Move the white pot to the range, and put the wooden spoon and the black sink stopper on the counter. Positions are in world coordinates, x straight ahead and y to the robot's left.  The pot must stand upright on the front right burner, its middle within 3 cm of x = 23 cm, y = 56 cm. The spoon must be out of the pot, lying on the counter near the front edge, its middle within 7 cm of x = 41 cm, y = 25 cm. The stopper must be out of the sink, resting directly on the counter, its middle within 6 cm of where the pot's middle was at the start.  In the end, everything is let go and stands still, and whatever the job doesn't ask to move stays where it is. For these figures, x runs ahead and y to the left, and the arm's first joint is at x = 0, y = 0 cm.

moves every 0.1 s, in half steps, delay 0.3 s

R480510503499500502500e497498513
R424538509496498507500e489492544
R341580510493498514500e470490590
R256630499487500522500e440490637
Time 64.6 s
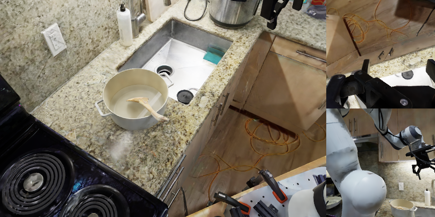C554 R576592385524597507421524444082e604505271

R300610500488502518500e444494620
R270638481484504517500e412504638
R248660454481510515500e380520643
R302624460485510512500e400522609
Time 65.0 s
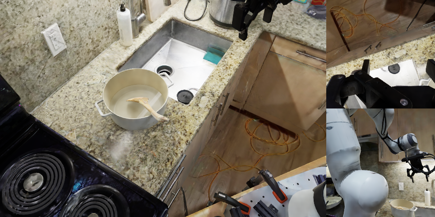C554 R555603384517598505421517441082e601504279

R288646431484510508500e377536606
R298654414483514506500e369550592
R311654400485516506500e364556572
R355628418488514501500e384552553
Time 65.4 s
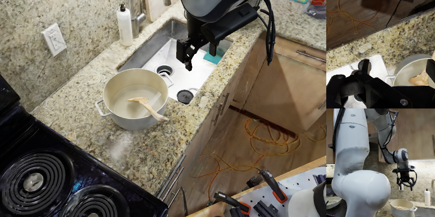C554 R523624376511599497419507441082e587506296

R415580458494510500500e424536532
R460532498496508501500
R486500518499508502500
R492488518501506504500
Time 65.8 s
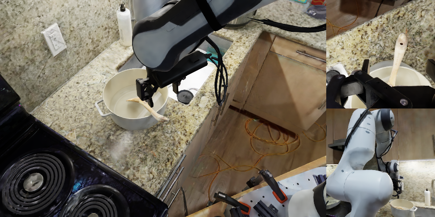C554 R498645360508599489417501444082e572511305

R494488510
R495492503
R494492502
R494492502
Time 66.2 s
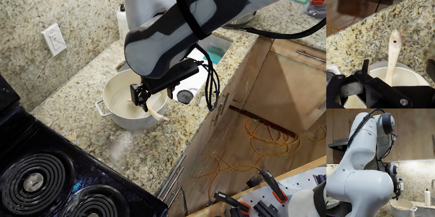C554 R495648360508599488416501446082e567514308

R494492502
R494492502
R494492502
R496492501
R498494501
R500496500
R499496498
R499496498
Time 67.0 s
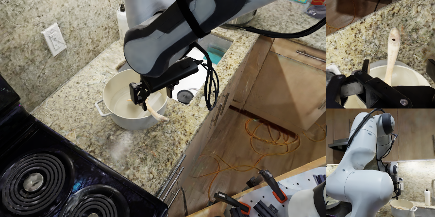C554 R495648361508599488415500447082e567514308

R499496498
hold
hold
hold
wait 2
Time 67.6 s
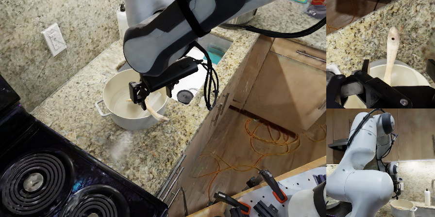C554 R494647361507599488415500447082e567514307

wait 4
R502520501498500499473
R502538506498500499473
R501558510498500499476
R497572513500500500485
R493564514501500502494
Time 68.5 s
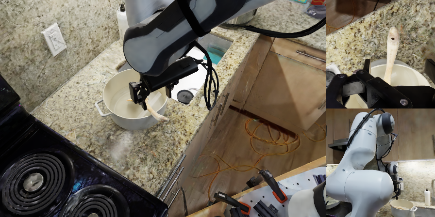C554 R494648361507599488415500447075e567514308

R493560512
R492552510
R492546510
R494540510
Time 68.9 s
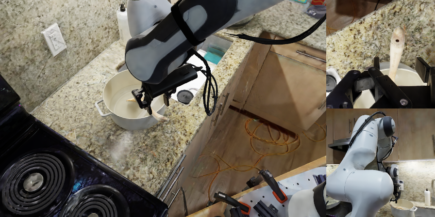C554 R495655361508599488414500448055e564516310

R494536510
R494532510
R492532510
R492532508
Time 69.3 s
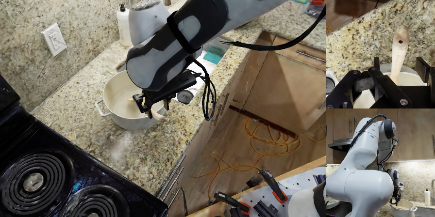C554 R495660361508599488414500448055e562518312

R492532508
R492528508
R492522508
R492518508
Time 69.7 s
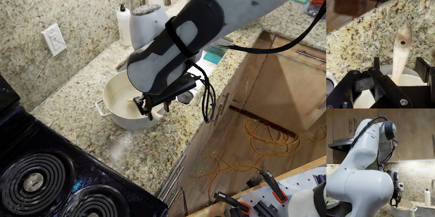C554 R495663362508599488414500449055e560519313

R492514508
R490512509
R492512508
R492512508
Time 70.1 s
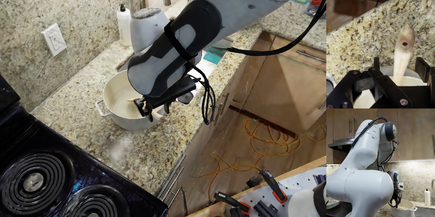C554 R495665362508599488414500449055e559520314

R492512508
R492512508
R492512508
R492512508
R493508506
R493504506
R495502503
R494500502
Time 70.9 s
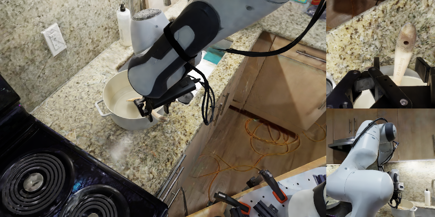C554 R495666362507599488415500448055e559521314

R494500502
R494500502
R494500502
R496500501
R496500501
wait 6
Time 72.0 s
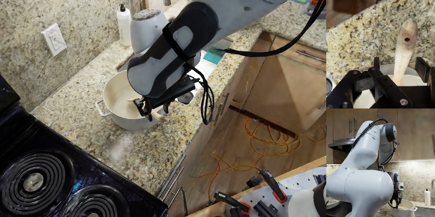C554 R495666363507599488415500448055e559521314

hold
hold
hold
hold
R501500498499500498460
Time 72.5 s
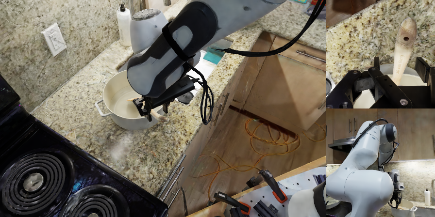C554 R494666363507599488415499448055e559521315

R501500498499500498460
R501500498499500498460
R502500499499500498460
R502498499499500498467
R502498499499500498475
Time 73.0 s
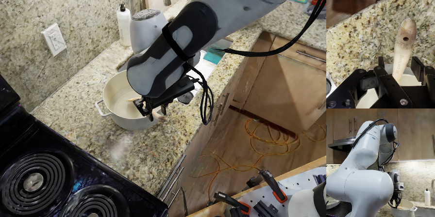C554 R494666363507599488415499448043e559521315

R502498499499500498479
R502498499499500498479
R502498499499500498479
hold
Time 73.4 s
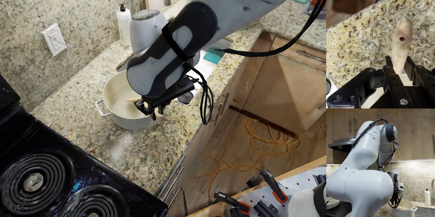C554 R494666363507599488415499448022e558521315

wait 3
R504490501509498504490
R505480503517496510490
R508462506530492519490
R516446504541488524490
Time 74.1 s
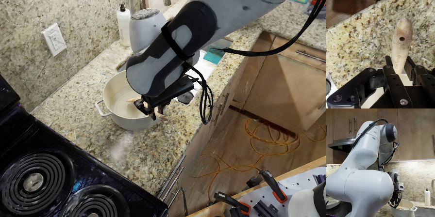C554 R494666363507599487415499448021e559521315

R525432502547484529490
R532426496547484531490
R537432492540474529490
R541444489534466526490
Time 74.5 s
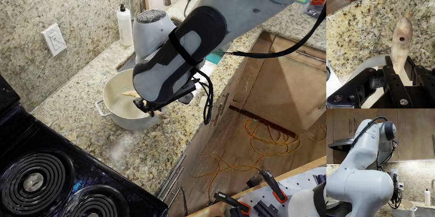C554 R492664366500600499417499444021e561519312

R541458491524456521490
R540470496519450516490
R539478500514446513490
R536482503511444512490
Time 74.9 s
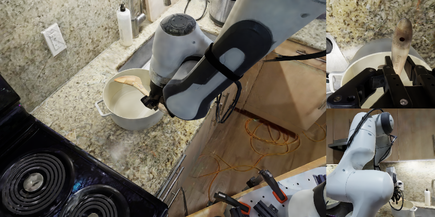C554 R495657367486598517425501434021e568513307

R536484505511444510490
R535486507512442507490
R537488509514444507490
R535492509514444507490
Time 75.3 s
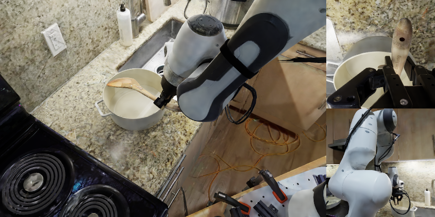C554 R499656367477596516445501416021e574512309

R534498510514444507490
R532502510513444509490
R530504511511444510490
R527504509509444510490
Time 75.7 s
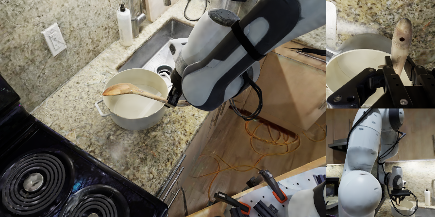C554 R504654369471595511471503404021e583511314

R525506508508444508490
R524506504506442509490
R522506505506442509490
R518502508506442509490
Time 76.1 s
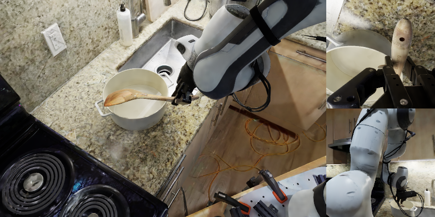C554 R509655371465594506498506400021e593513321

R515502511504442509490
R515500509504442509490
R513502509503442512490
R513504509503442512490
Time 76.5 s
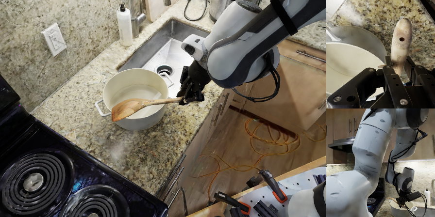C554 R514656372463593498526508404021e603516327

R513510509503442512490
R513516509501442512490
R510536508501448512490
R508554508501456510490
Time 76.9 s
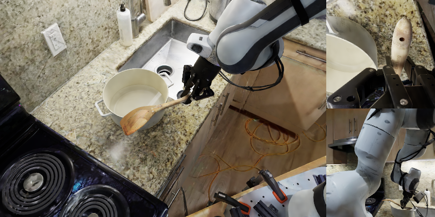C554 R518657374463592488552510415021e613521332

R503578503502472508490
R494594500502482506490
R487602497501490504490
R482604501505494505490
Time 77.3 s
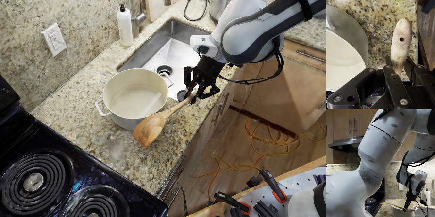C554 R521661376463591479570512429021e619528338

R482604503505496505490
R483596505507496504490
R485576506507498504490
R485564506507498504490
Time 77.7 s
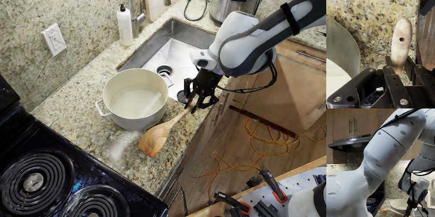C554 R522675375464590475573511432021e618537347

R487552507507498504490
R489546507507498502490
R489542507509498502490
R489536505509498502490
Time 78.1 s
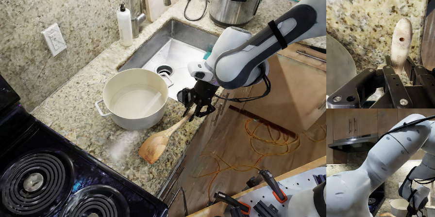C554 R522686374463589474573511432021e615544353

R491530504509496502490
R490526503509496502490
R493526504509498504490
R493526504509498504490
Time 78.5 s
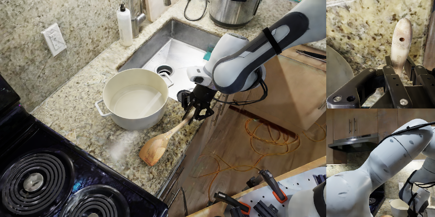C554 R521692375464590474573510432021e613548355

R492524502507498504490
R492518502507498502490
R490512503507498502490
R492508502509498502490
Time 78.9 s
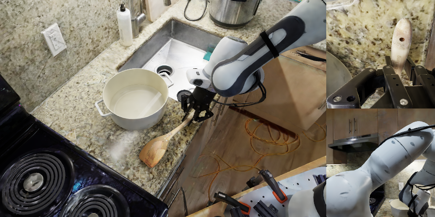C554 R521694375463590475573511432021e613550357

R492506502509496502490
R494506502509496502490
R494506502509498502490
R494506502509498502490
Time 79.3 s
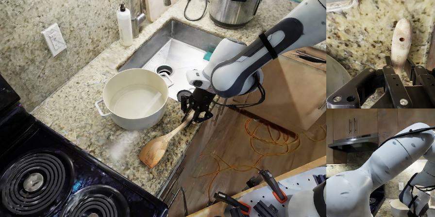C554 R521696375463589474573510432021e613552357

R494506502509498502490
R494506502509498502490
R494506502509498502490
R495504497507498502490
R497502495
R500498494
R503498495
R503496495
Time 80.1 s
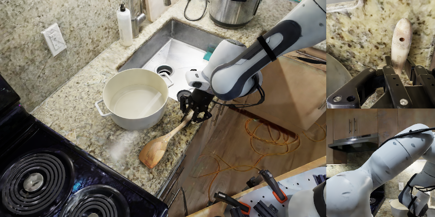C554 R520697376463590477573513434021e611552358

R503496495
R503496495
R503496495
R503496495
R503496495
R503498495
R505498497
R506498498
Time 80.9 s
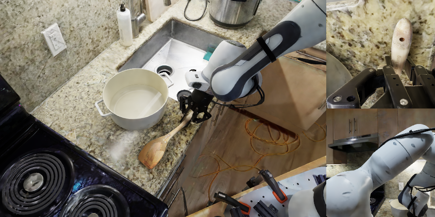C554 R520697376462590477574514434021e611552358

R504496501
R504496501
R504496501
R504494501499500498529
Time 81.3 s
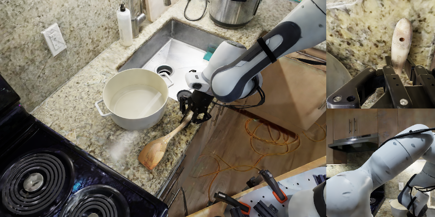C554 R520697375462590477574514434021e611552358

R504492501499500498529
R504484501499500498529
R504476501501500498521
R504442501504500493512
R504410501508500490500
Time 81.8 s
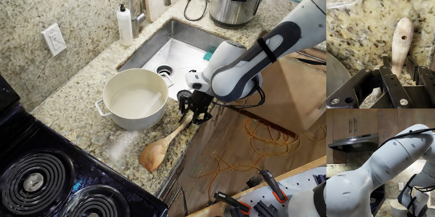C554 R520697375462590477574514434034e611552358

R506374498511500485500
R513350495513500478500
R514350490516498473500
R512358489517498469500
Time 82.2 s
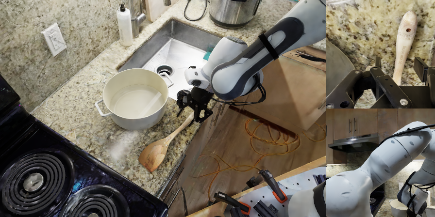C554 R518691376462590480574516434050e610547355

R493390487518496466500
R477418490520494466500
R479450491516498473500
R470470495514498476500
